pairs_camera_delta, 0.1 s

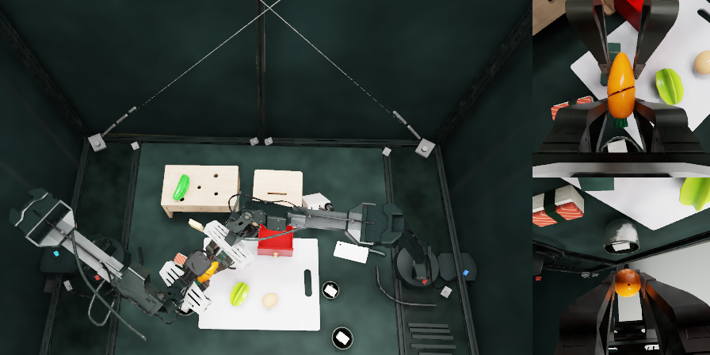R -141 239 1172, -48 74 47, 72 64 -27, 25. L -172 272 1167, 38 -5 92, 73 63 -26, 26. Camera 1300, 0 -41 -91

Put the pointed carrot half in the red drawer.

R: position x=+5 y=-9 z=-10 rotation rx=-5.1 ry=-4.1 rz=+2.3 grip=-12 | L: position x=+0 y=-1 z=+1 grip=-12
